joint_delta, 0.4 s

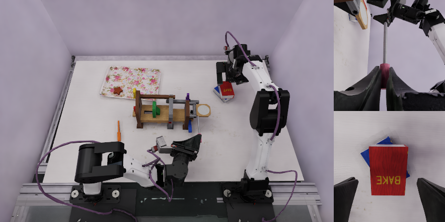R joints 2 123 107 -45 -2 -1, 505 -282 103, 50 4 -87, 7 -100 0, 85. L joints -86 103 41 60 -70 -86, 174 -95 176, 96 -27 -1, -2 -9 100, 13. Camera -189 24 952, 53 -1 -85, 0 -100 0

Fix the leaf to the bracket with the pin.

R500500500500500500501 L493604447673511443487
